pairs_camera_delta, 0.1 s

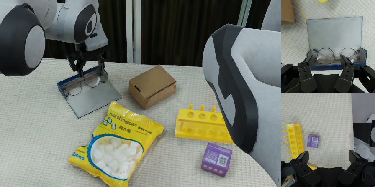R 236 66 806, 0 66 75, -20 74 -64, 85. L -157 -75 1249, 0 66 75, -87 37 -32, 58. Camera 973, 0 -66 -75

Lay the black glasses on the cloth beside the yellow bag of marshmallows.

L: position x=+1 y=+4 z=+11 rotation rx=+0.0 ry=+0.1 rz=+0.1
